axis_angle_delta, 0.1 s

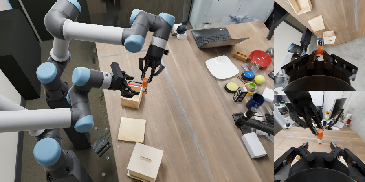R 464 -85 370, 82 7 -57, 8 -100 0, 85. L 524 -70 395, -45 -54 -71, 77 -64 0, 25. Camera 325 -704 1220, 13 56 -82, 97 -23 0

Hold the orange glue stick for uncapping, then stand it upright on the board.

right position: 0.2 0.0 -0.3; rotation: -0.02 0.99 0.13 0.2; gripper: 8.5
left position: 0.0 0.0 0.0; rotation: -0.34 0.85 0.41 0.1; gripper: 0.0
